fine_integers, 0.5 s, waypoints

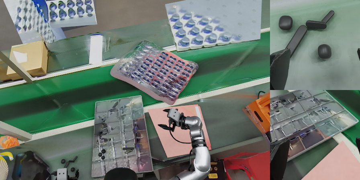R 346 -196 212, 37 78 -50, 90 -44 -1, 80. L 130 332 41, 70 0 -72, 0 -100 0, 80. Camera 63 -43 1138, 45 -2 -90, -7 -100 -1
34619,-19576,21180,-19847,-12379,-11327,7958,13046,33233,4079,29070,29,11796,7980

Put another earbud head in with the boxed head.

34610,-19539,21163,-19866,-12367,-11355,7966,13176,33005,4091,29012,7,11821,7578
